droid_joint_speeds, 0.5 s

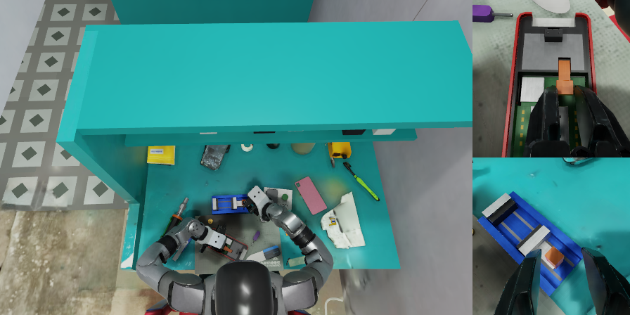R joints -33 -34 31 -10 42 53 4, 312 -38 87, 51 55 -66, 72 -70 -3, 32. L joints -34 50 -59 9 -8 -14 -61, 153 52 21, -34 -62 -71, -88 48 0, 14. Camera 9 27 1188, 39 -2 -92, -3 -100 1

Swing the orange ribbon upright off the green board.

[0.02, 0.04, 0.07, 0.11, -0.08, -0.13, 0.03, 0.61, -0.13, 0.09, -0.15, -0.99, 0.37, 1.26, 0.10, 0.92]
